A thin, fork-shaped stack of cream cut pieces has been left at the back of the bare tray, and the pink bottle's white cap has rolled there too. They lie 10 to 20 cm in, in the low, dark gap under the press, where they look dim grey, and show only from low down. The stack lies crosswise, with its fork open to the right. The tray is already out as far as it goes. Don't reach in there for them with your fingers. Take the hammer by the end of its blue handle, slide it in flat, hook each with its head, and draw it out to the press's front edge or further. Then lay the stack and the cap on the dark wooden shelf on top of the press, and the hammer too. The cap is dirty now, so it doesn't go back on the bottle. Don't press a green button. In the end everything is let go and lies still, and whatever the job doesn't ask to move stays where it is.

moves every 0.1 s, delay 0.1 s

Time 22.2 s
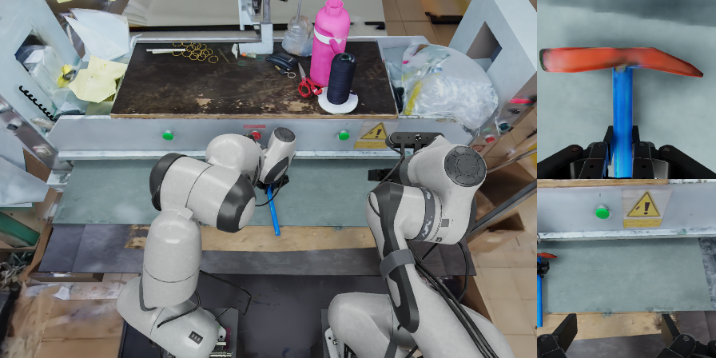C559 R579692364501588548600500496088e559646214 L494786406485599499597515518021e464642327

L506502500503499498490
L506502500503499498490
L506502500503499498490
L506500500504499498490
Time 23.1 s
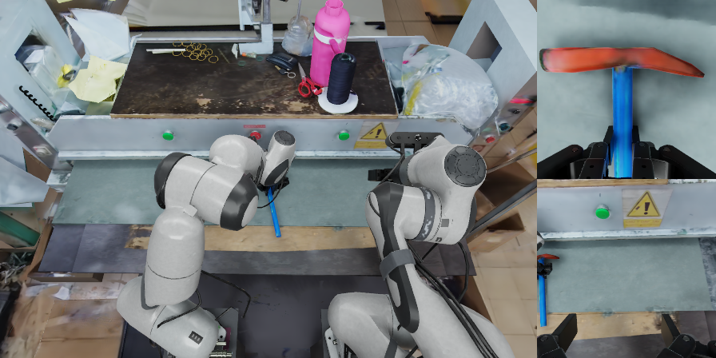C559 R579692364501588548600500496088e559646214 L495790406485599499597515518020e465644329

L504496499503500499490
L502496498
L499496497
L497497497
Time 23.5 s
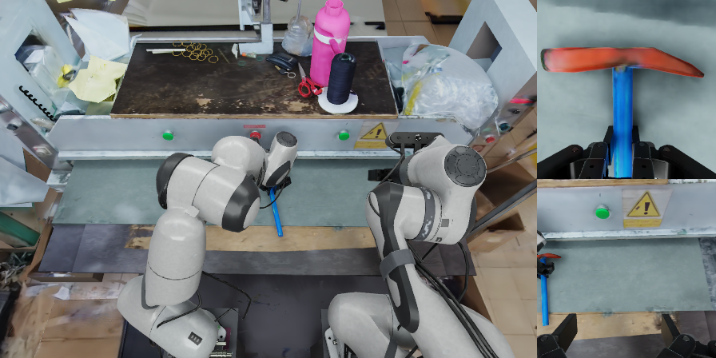C559 R579692364501588548600500496088e559646214 L497790407486599502597514519020e466644328

L496496496
L496496496
L497497497
L498497497
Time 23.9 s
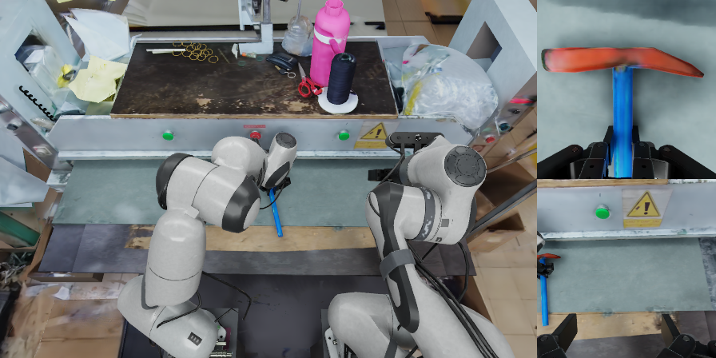C559 R579692364501588548600500496088e559646214 L496789406486599502597513519020e466644328

L500497499
L501497500
L501497501
L501498500
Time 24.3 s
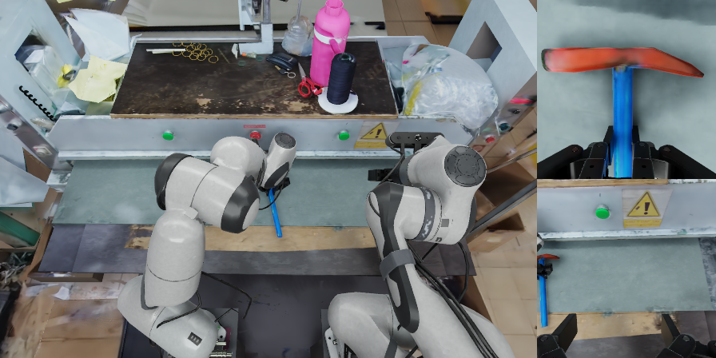C559 R579692364501588548600500496088e559646214 L496789406486599502597513519020e466643327

hold
hold
hold
hold
L501499497499500500540
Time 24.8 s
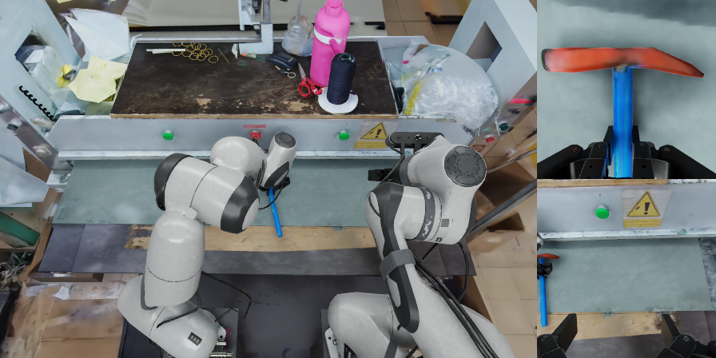C559 R579692364501588548600500496088e559646214 L496788406486599503597513519020e466643327

L501496494499500500540
L503493480499500499540
L504492465498500498534
L504494460498500499526
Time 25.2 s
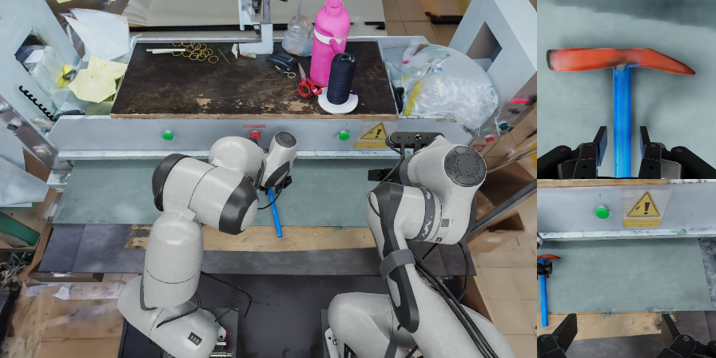C559 R579692364501588548600500496088e559646214 L497786404487599503597512519042e465641325

L505498454498499497517
L507502451499498495509
L507505451499498494500
L507506449499497494500
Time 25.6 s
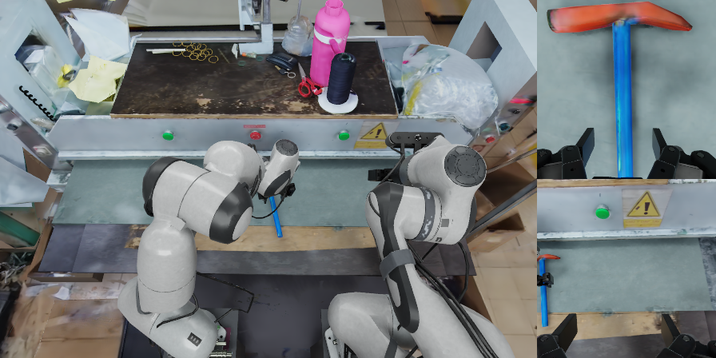C559 R579692364501588548600500496088e559646214 L499784393489599502598510517064e463636319

L507506448499497494500
L507505451499497494500
L507506455499497494500
L506507461499497494500
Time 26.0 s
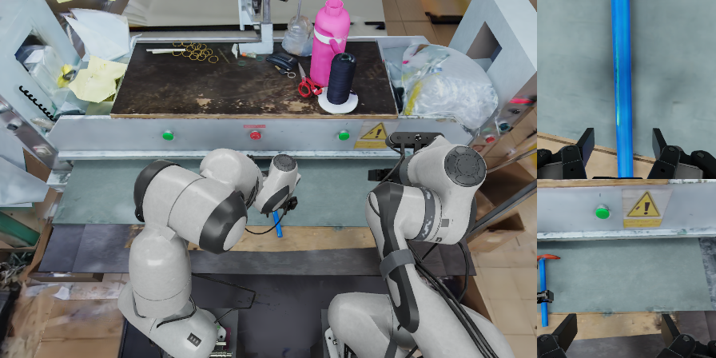C559 R579692364501588548600500496088e559646214 L502785378494600501598505517064e461632314

L505507467500497495500
L505508473500497496500
L504507480500497497500
L505509486500497498500
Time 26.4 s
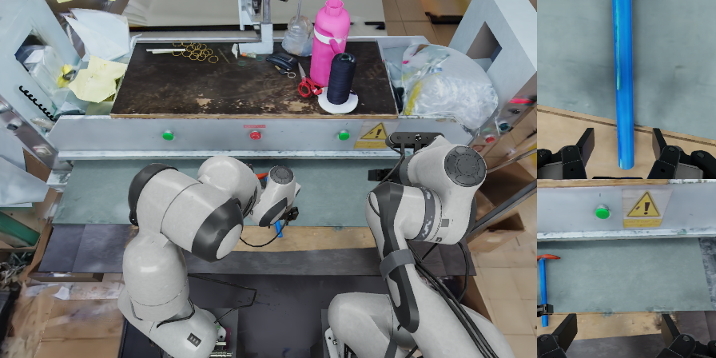C559 R579692364501588548600500496088e559646214 L503786369498600500599502517064e460630311

L505510490500497498500
L505512492500497498500
L505513492499497498500
L505515492499497499500
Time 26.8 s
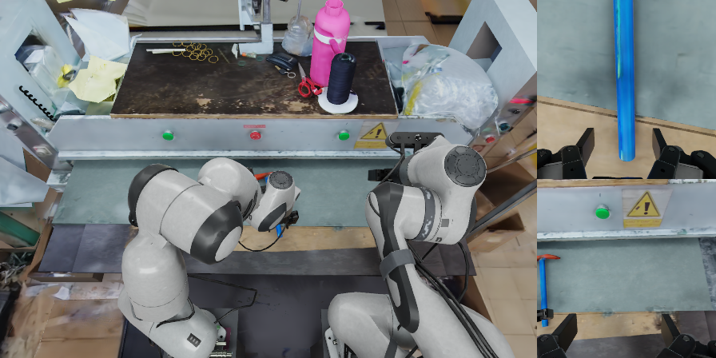C559 R579692364501588548600500496088e559646214 L503787366499600501599501517064e460630310

L506516493
L506516495
L506515497
L505514498
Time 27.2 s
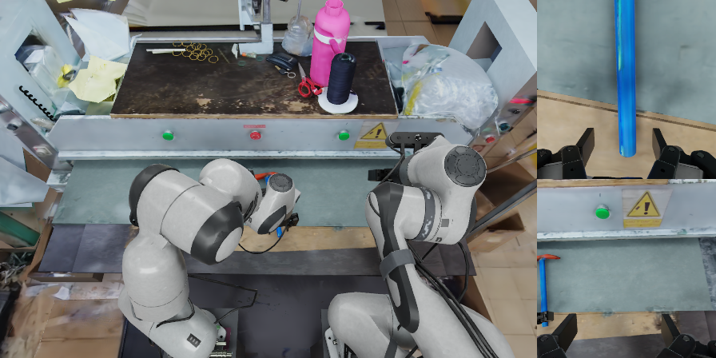C559 R579692364501588548600500496088e559646214 L503787364499600500599501517064e460630310

L505513499
L505512500
L504511500
L503508501
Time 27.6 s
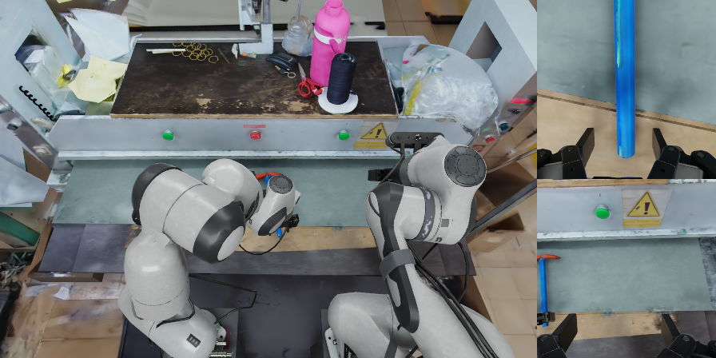C559 R579692364501588548600500496088e559646214 L504789364500600500598500518064e461631311

L503504502
L503501504
L502499504
L501498503
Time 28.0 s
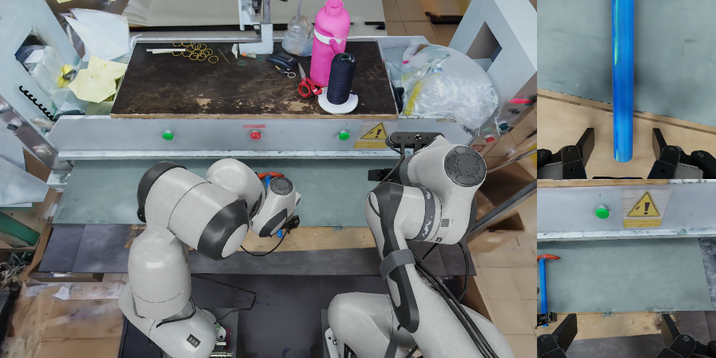C559 R579692364501588548600500496088e559646214 L505791363500600500598500520064e463632312

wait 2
L498499498
L498499498
L498499498
L498499498
L498499498
L498499498
L498499498
L499499498
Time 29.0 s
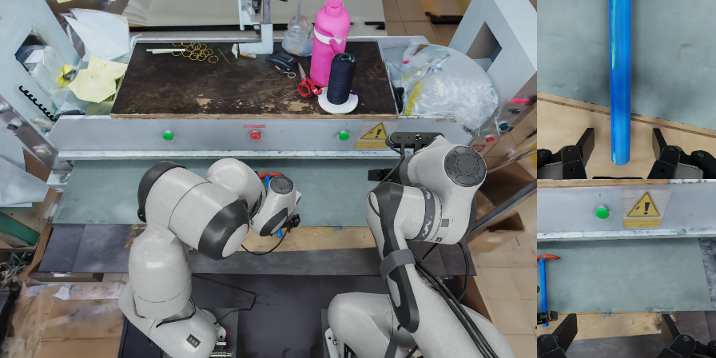C559 R579692364501588548600500496088e559646214 L505791364500600500598500520064e463632313

L499499499
hold
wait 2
L499499500500500500460
L499499500500500500460
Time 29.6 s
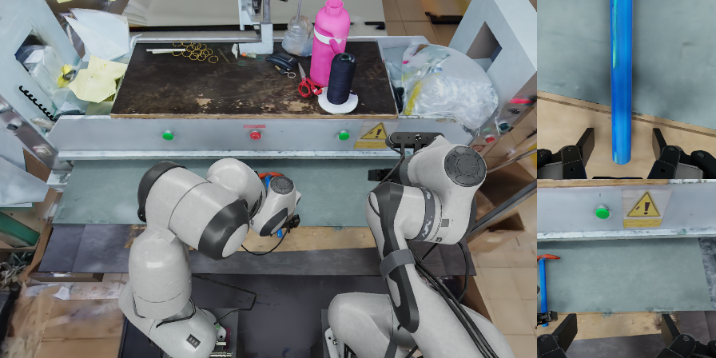C559 R579692364501588548600500496088e559646214 L505791364500600500598500520063e463632313

L499499500500500500460
L500499500500500500460
L499500499500500500460
L499501499500500500467
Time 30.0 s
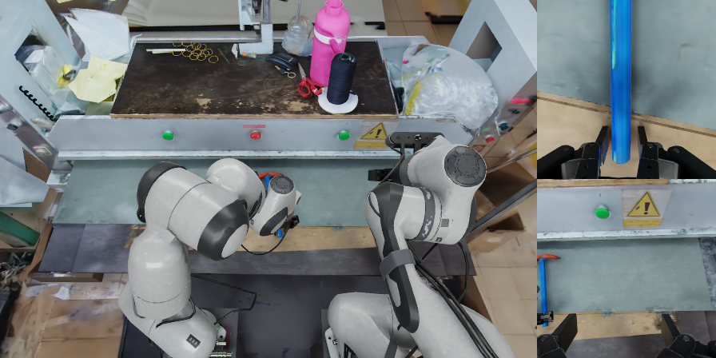C559 R579692364501588548600500496088e559646214 L505791364500600500598500520029e463632312

L499501499500500500475
L499502499500500500479
L499502499500500500479
L499502499500500500479
L499502499
L499502499
L499502499
L499501499
L499501499
L499501499
L499501499
L499501499
L499501499
L499501499
L499501499
L499501499
L499501499
L499501499
hold
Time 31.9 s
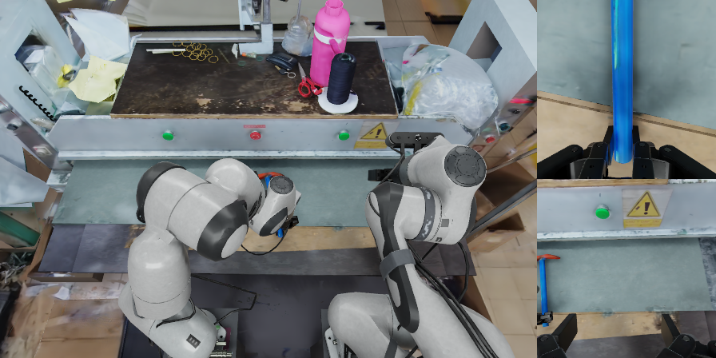C559 R579692364501588548600500496088e559646214 L505790364500600500598500520021e462632312

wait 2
L497490516
L494479533
L492479547
L493480560
L497482566
L502486557
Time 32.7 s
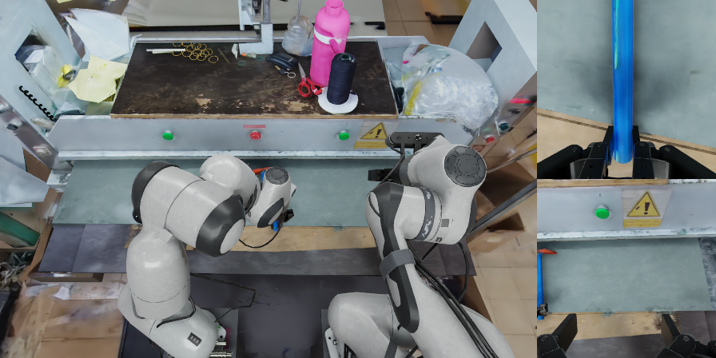C559 R579692364501588548600500496088e559646214 L500788372499600499598501520021e461632314

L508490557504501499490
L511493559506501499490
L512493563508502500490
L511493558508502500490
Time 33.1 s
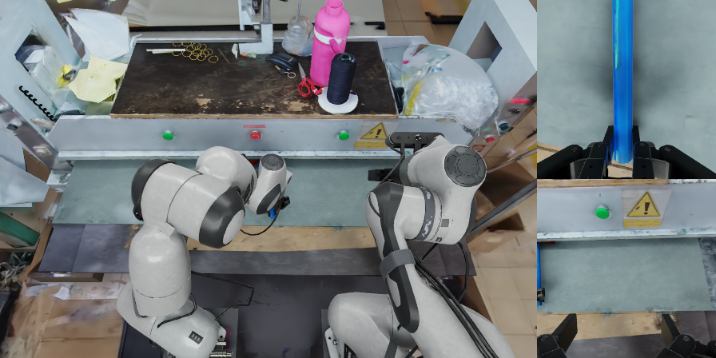C559 R579692364501588548600500496088e559646214 L498787384499600502598500521019e460634317

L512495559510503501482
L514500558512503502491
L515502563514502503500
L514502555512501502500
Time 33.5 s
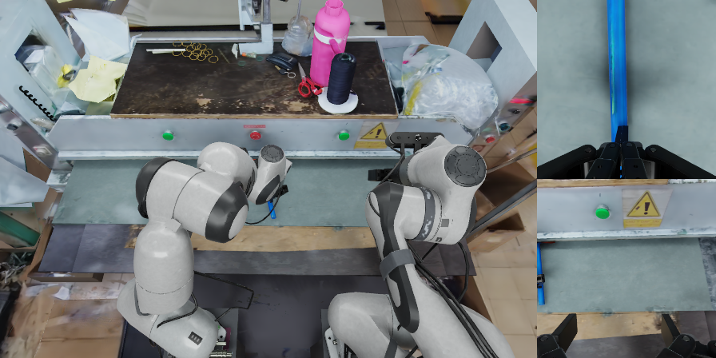C559 R579692364501588548600500496088e559646214 L497785397498599510598500520000e461636320

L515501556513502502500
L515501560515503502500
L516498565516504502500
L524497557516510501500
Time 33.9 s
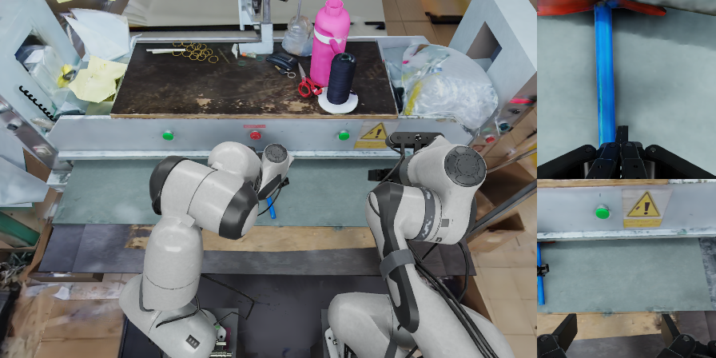C559 R579692364501588548600500496088e559646214 L498786409496598522598500518000e466640323

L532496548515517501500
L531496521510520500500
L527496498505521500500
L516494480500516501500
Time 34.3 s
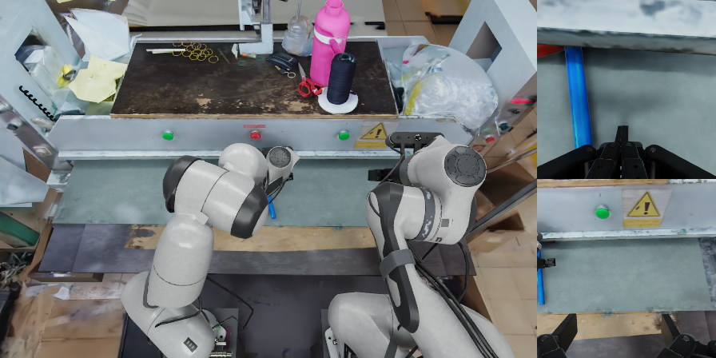C559 R579692364501588548600500496088e559646214 L503787417499595532600500504000e470644325

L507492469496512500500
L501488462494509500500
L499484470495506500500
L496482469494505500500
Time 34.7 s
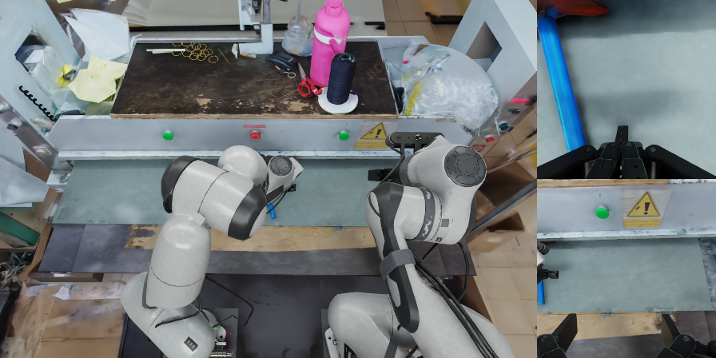C559 R579692364501588548600500496088e559646214 L505790407501596528600501492000e469642324

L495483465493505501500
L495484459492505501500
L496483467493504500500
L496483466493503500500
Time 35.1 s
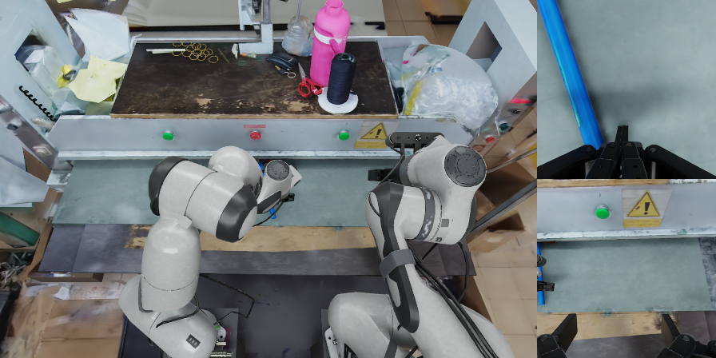C559 R579692364501588548600500496088e559646214 L503790395501598520599501488000e465638321

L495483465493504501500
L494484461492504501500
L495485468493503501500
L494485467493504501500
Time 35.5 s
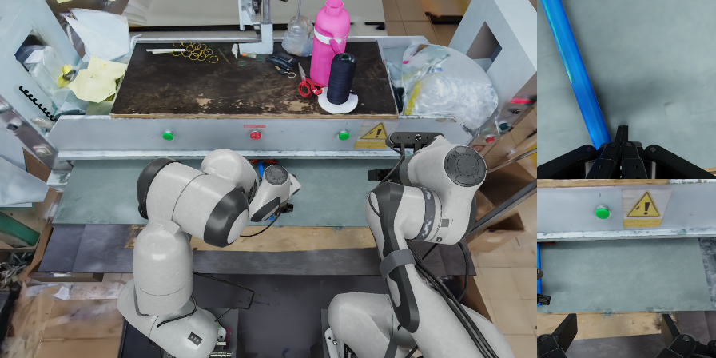C559 R579692364501588548600500496088e559646214 L502789382501599512599501485000e461634317

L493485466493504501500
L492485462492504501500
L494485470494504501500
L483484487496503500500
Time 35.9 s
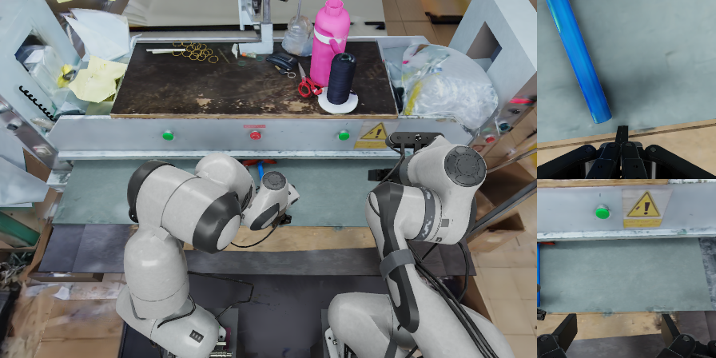C559 R579692364501588548600500496088e559646214 L499789369500600503598500482000e458631314

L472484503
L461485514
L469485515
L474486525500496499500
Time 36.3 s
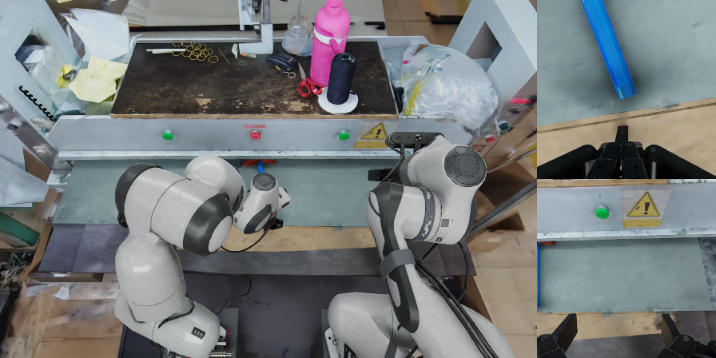C559 R579692364501588548600500496088e559646214 L490789366500600499598500481000e455629312

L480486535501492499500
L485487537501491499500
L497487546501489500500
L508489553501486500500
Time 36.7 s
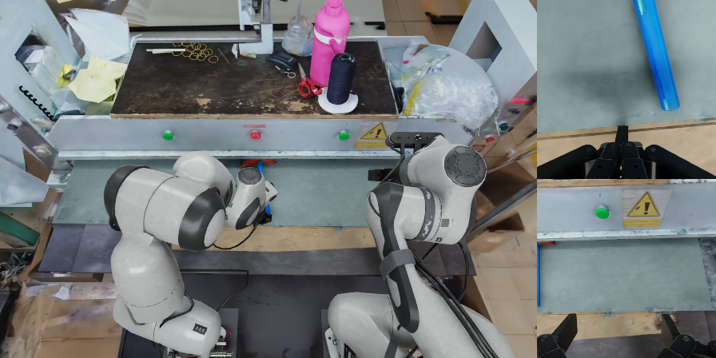C559 R579692364501588548600500496088e559646214 L481788371500600500599500489000e451629312

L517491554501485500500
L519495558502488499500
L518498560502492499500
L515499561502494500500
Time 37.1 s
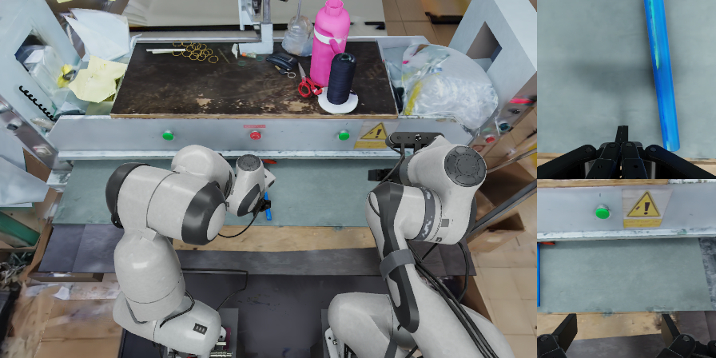C559 R579692364501588548600500496088e559646214 L482786383500600502600500501000e451630315

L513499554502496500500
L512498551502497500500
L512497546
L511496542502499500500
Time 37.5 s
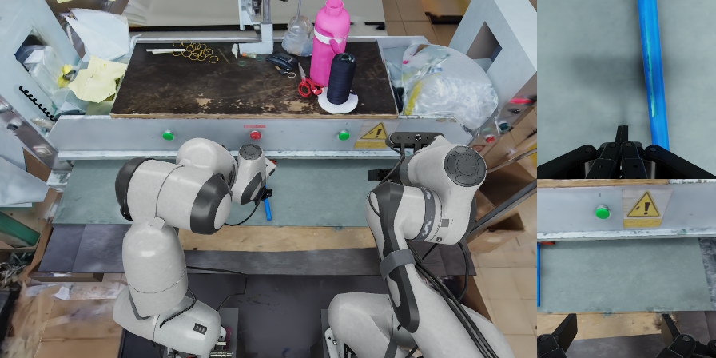C559 R579692364501588548600500496088e559646214 L482786395500600504600500504000e453634321

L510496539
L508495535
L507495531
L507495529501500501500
